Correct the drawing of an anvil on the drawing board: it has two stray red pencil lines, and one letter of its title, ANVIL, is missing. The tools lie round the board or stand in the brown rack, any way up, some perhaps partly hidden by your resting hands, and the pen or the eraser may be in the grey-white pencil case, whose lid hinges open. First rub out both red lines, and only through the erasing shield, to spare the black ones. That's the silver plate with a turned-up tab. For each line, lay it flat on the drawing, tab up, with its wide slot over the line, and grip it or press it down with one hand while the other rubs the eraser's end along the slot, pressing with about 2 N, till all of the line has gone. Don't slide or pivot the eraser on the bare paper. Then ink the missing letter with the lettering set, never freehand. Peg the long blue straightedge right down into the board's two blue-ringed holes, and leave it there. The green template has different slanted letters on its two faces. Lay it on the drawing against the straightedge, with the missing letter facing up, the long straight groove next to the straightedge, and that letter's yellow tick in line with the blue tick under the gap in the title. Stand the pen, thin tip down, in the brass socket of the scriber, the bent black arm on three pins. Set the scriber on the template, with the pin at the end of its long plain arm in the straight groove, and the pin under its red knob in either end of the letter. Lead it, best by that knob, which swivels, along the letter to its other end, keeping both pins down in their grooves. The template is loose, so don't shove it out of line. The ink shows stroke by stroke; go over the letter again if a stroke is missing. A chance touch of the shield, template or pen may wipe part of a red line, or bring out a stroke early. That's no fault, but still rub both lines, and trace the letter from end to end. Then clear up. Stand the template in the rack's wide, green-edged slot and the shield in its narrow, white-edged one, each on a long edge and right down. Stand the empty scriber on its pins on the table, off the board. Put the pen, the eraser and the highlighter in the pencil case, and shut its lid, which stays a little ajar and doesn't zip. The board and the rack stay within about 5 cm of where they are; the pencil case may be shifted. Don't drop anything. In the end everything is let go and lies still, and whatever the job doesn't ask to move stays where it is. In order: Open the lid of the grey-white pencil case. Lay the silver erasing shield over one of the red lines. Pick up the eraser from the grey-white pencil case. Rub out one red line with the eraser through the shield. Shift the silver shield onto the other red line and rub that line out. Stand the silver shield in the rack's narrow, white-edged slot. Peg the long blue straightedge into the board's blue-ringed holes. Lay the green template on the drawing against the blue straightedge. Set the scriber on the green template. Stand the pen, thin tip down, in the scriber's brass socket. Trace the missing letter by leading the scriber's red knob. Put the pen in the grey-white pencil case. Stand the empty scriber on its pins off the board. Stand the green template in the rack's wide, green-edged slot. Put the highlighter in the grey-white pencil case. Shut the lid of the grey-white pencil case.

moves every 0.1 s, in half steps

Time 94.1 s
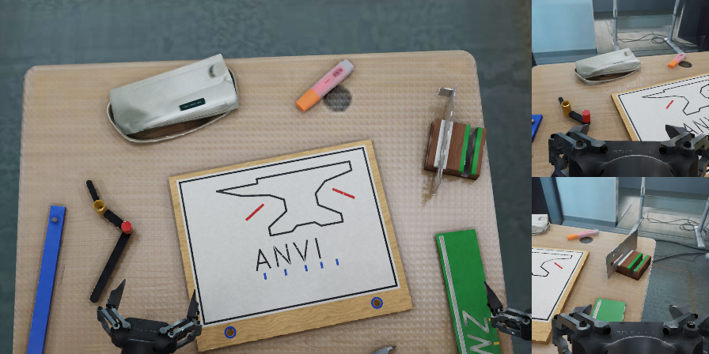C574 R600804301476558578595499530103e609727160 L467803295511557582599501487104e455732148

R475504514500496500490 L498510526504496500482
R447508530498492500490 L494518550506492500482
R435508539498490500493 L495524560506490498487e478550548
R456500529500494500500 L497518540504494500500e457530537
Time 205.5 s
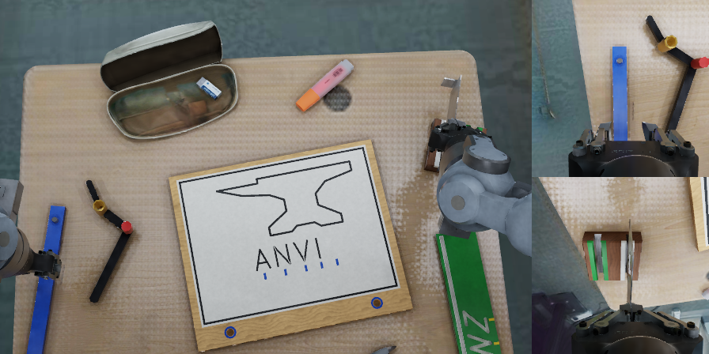C574 R581808362512577563402498520002e639705272 L418818299501600502600499490044e386676246

L485506493496496504500e512478531
L482504497496496504500
L488502499
L492500501
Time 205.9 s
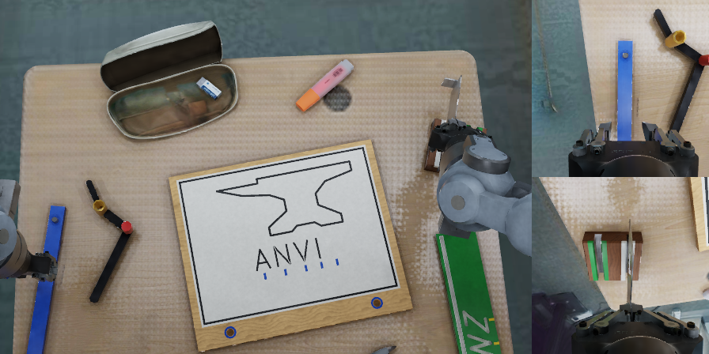C574 R581808362512577563402498520002e638705272 L417819298500600500600500492044e387673249

L494500500e505488512
L496500502e505488512
L496500504
L498500504
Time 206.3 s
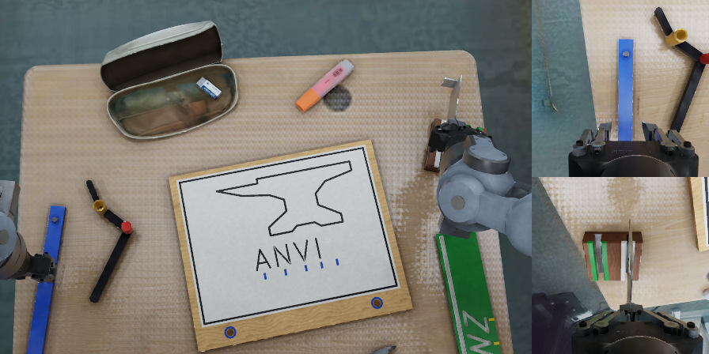C574 R581808362512577563402498520002e638705272 L416819298500600499600500492044e388672251

L498500504
L498500504
L496500504
L496500502
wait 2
R500504498500502498498
R500510496498504498498
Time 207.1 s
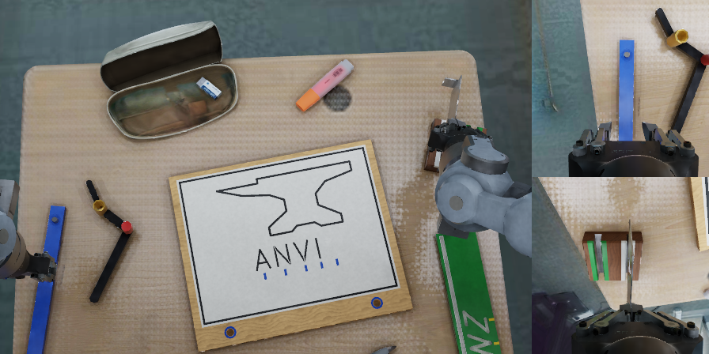C574 R581809362513577563402499521002e638706273 L416819298500600500600500492044e388672251

R500510494
R502508498
R502510498
R502512498
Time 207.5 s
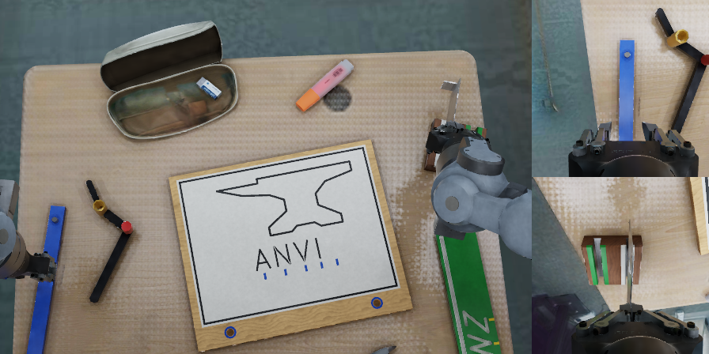C574 R581811362513577562402499522002e637707273 L416819298500600500600500492044e388672251

R502512498
R502508500
hold
hold
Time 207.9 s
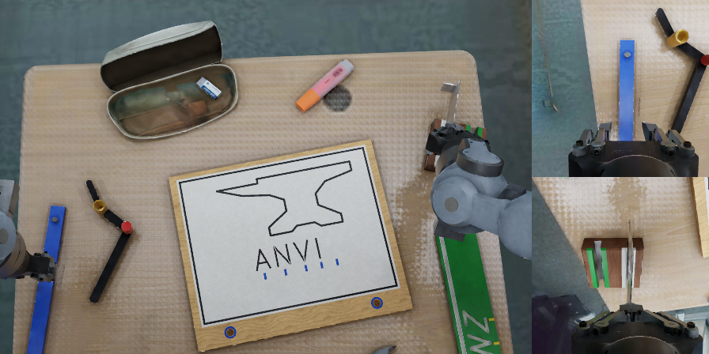C574 R582812362513577562402499522002e637707273 L416819298500600500600500492044e388672251

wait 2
R500506500
R500512500
R500514498
R500514500
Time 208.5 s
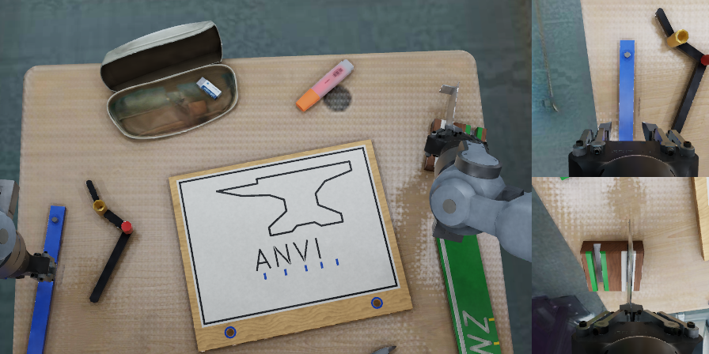C574 R581814362513577562402499522002e636708273 L416819298500600500600500492044e388672251

R500514500
R500514500
R500510500
hold
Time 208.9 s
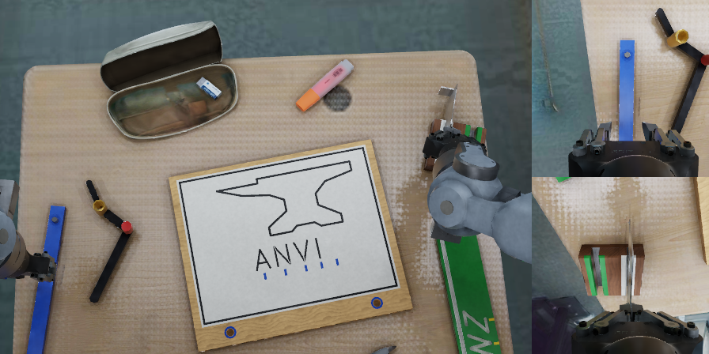C574 R581816362513577562402499522002e635709274 L416819298500600500600500492044e388672251

hold
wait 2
R500500498500500500514
R500500498500500500514
R500500498500500500512
